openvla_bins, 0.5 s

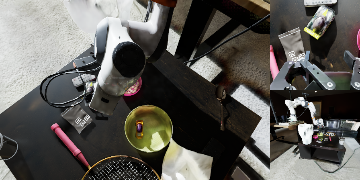R -127 32 658, -35 26 90, 85 -32 42, 75. Camera 682, 0 -45 -89

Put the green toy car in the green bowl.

102 108 138 103 169 163 214
